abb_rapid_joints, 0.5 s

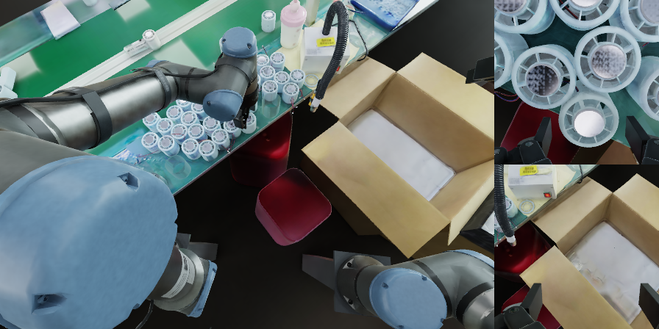R joints -71 -53 -111 -77 81 14, 372 -362 419, 49 0 -87, 3 -100 2, 87. L joints -101 -104 -114 -52 90 -84, 475 77 64, 0 -1 -100, 96 -29 0, 69. Camera 76 1 743, 32 8 -94, 11 -99 -5
T_ROB_R: MoveAbsJ [-71.2,-53.2,-111.3,-77.4,81.2,13.9], vmax, fine, tool0;
T_ROB_R: g_MoveTo 87.1;
T_ROB_L: MoveAbsJ [-100.6,-103.7,-114.4,-52.1,89.9,-84.4], vmax, fine, tool0;
T_ROB_L: g_MoveTo 69.2;

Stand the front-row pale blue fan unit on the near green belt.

T_ROB_L: MoveAbsJ [-100.6,-106.1,-115.9,-48.2,89.9,-84.4], vmax, fine, tool0;
T_ROB_L: g_MoveTo 29.8;
